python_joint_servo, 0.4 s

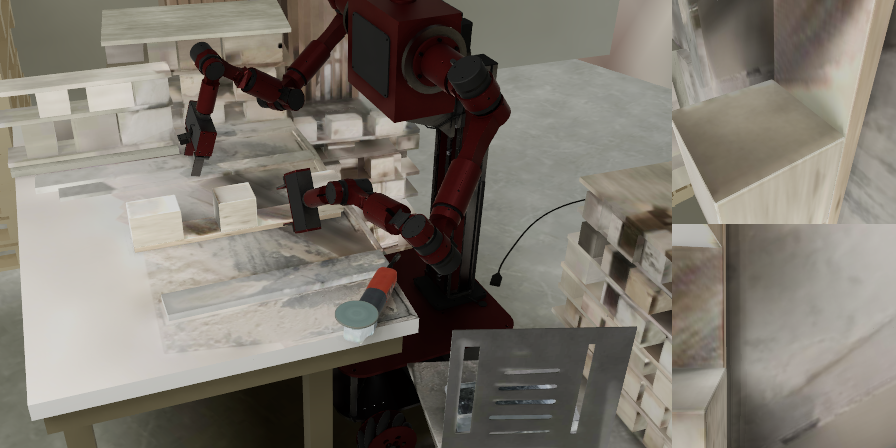R joints 152 -117 -88 -60 -30 111 11, 566 -117 179, 24 -16 -96, -8 -99 14, 91. L joints 35 55 6 -113 -42 22 86, 367 71 94, 15 -82 -55, 3 56 -83, 92. Camera 1002 1906 1270, -33 -78 -54, -92 39 0
right.servo_j([2.660, -2.034, -1.533, -1.050, -0.518, 1.944, 0.188])
right.gripper.move(0.091)
left.servo_j([0.611, 0.961, 0.110, -1.980, -0.736, 0.389, 1.492])
left.gripper.move(0.092)

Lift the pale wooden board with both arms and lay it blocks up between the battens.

right.servo_j([2.650, -2.039, -1.530, -1.051, -0.524, 1.937, 0.185])
right.gripper.move(0.092)
left.servo_j([0.607, 0.954, 0.106, -1.992, -0.736, 0.396, 1.492])
